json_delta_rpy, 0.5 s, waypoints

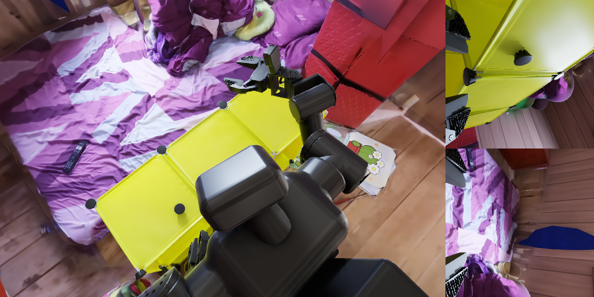R 478 -329 217, 92 28 -29, 29 -96 -2, 82. L 129 120 42, 70 -62 -36, -2 -52 85, 55. Camera 27 103 963, 29 -26 -92, -67 -75 0

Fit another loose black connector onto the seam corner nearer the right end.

{"left": {"position": {"x": 0.7, "y": 55.6, "z": 18.9}, "rotation": {"roll": 0.7, "pitch": 0.9, "yaw": 0.7}, "grip": 0.69}}
